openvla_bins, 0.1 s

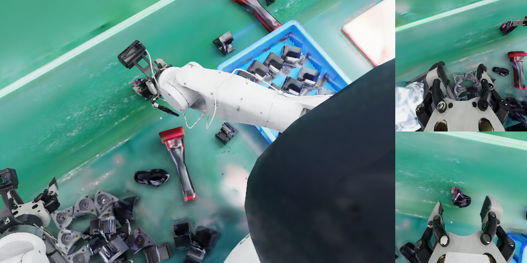R -143 -152 989, -49 -22 84, 68 -70 22, 92. L -354 128 760, -25 -47 85, 94 -32 10, 70. Camera 992, 0 -30 -95

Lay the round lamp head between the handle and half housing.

126 129 136 128 128 128 203 128 128 128 128 128 128 149
